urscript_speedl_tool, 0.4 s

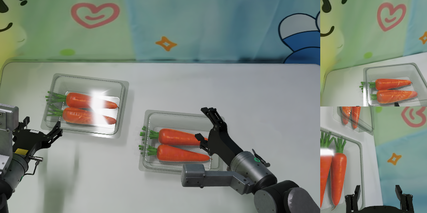R 105 832 265, -46 48 75, 14 -79 60, 70. L -288 834 267, 13 59 79, 98 3 -18, 70. Camera 988, 0 94 35, 100 0 0

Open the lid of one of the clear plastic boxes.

speedl(in_tool([0.089, 0.019, 0.013, -0.05, 0.11, -0.39]), a=5) # right
rq_move(0) # right
speedl(in_tool([0.000, 0.000, 0.000, 0.00, 0.00, 0.00]), a=5) # left
rq_move(0) # left
